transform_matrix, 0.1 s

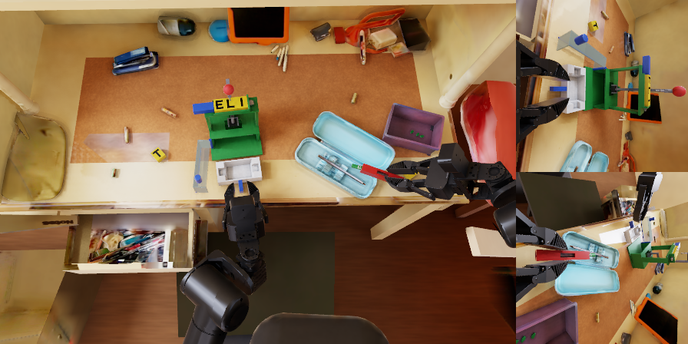R 450 -277 70, 29 69 -67, 93 -38 0, 19. L 428 94 55, 86 10 -50, 12 -99 0, 32. Camera 150 58 974, 33 -1 -94, -2 -100 0
right matrix: 0.251 0.925 0.285 0.450 0.616 -0.380 0.690 -0.277 0.746 0.003 -0.665 0.070; gripper: 0.019
left matrix: 0.499 0.118 0.859 0.428 0.056 -0.993 0.103 0.094 0.865 -0.003 -0.502 0.055; gripper: 0.032

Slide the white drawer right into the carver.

right matrix: 0.282 0.922 0.267 0.447 0.654 -0.388 0.649 -0.282 0.702 -0.008 -0.712 0.069; gripper: 0.000
left matrix: 0.497 0.118 0.859 0.430 0.057 -0.993 0.104 0.094 0.866 -0.003 -0.501 0.048
